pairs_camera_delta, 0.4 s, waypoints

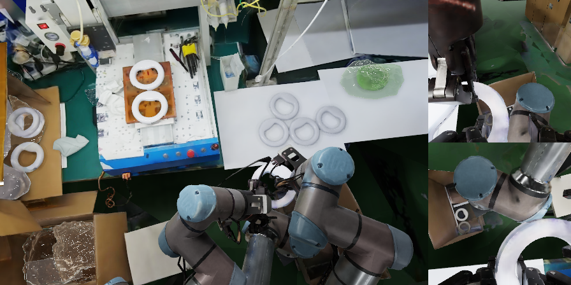R 233 132 844, 0 28 96, -100 2 -1, 29. L 164 184 810, 68 19 71, -1 97 -24, 56. Camera 1220, 0 -28 -96

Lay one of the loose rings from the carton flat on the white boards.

R: position x=+7 y=+0 z=+0 rotation rx=-0.1 ry=+0.0 rz=+0.0 grip=-29 | L: position x=-8 y=-2 z=-21 rotation rx=+0.1 ry=+0.0 rz=+0.0 grip=+1
